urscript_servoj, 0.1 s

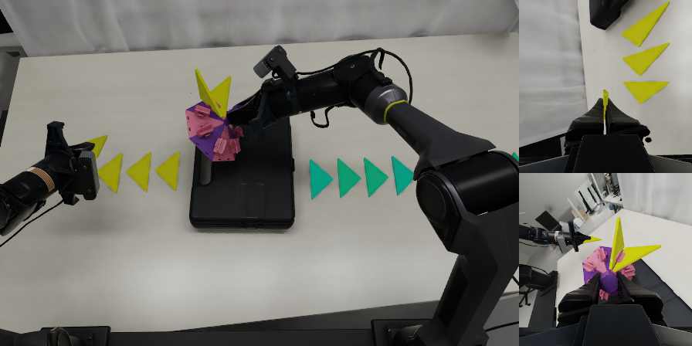R joints 18 118 -86 67 57 -72, 402 7 190, 10 84 -53, 83 -36 -42, 26. L joints 18 98 -30 55 -36 56, 375 306 104, 80 -26 -55, -55 6 -83, 4. Camera -4 2 762, 44 -5 -90, -3 -100 4
servoj([0.3122, 2.0571, -1.5090, 1.1692, 1.0005, -1.2552]) # right
rq_move(189) # right
servoj([0.3067, 1.7059, -0.5229, 0.9571, -0.6351, 0.9850]) # left
rq_move(245) # left

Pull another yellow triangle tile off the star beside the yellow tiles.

servoj([0.3092, 2.0660, -1.5239, 1.1663, 1.0207, -1.2564]) # right
rq_move(255) # right
servoj([0.4901, 1.8846, -0.5939, 1.1248, -0.7034, 1.0141]) # left
rq_move(255) # left
